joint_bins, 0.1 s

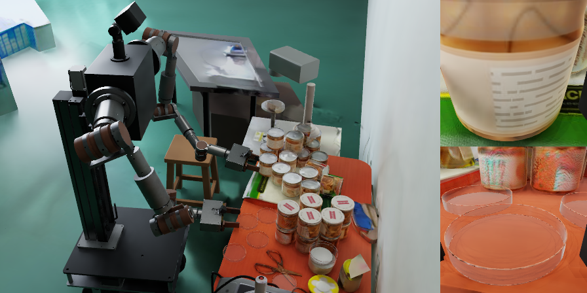R joints -68 84 -1 -72 -62 90 115, 420 -180 27, 100 3 -6, 3 -100 0, 72. L joints -79 -95 128 -79 104 41 -105, 499 154 63, 97 -18 -17, -18 -98 0, 72. Camera 493 -1562 1330, -8 82 -56, 99 10 0

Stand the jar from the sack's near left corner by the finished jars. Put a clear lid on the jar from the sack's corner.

128 128 128 129 128 128 128 255 126 130 132 129 124 132 128 255
